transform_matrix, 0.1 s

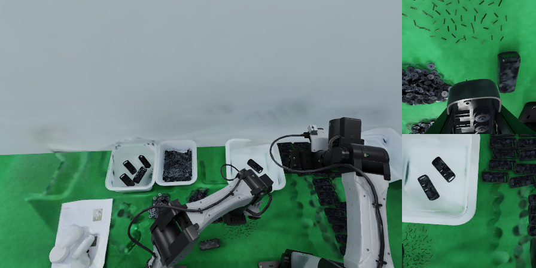R 274 -273 306, 49 1 -87, -1 -100 -1, 98. L 166 -17 124, -2 23 -97, -100 -7 1, 31. Camera -55 77 884, 62 -2 -78, -4 -100 -1
right matrix: 0.871 -0.008 0.491 0.274 -0.012 -1.000 0.006 -0.273 0.491 -0.011 -0.871 0.306; gripper: 0.098
left matrix: 0.063 -0.998 -0.023 0.166 -0.971 -0.066 0.229 -0.017 -0.230 0.008 -0.973 0.124; gripper: 0.031

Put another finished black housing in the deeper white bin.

right matrix: 0.871 -0.009 0.492 0.274 -0.014 -1.000 0.006 -0.273 0.491 -0.012 -0.871 0.307
left matrix: 0.065 -0.998 -0.013 0.170 -0.976 -0.067 0.206 -0.022 -0.206 -0.001 -0.979 0.133; gripper: 0.000
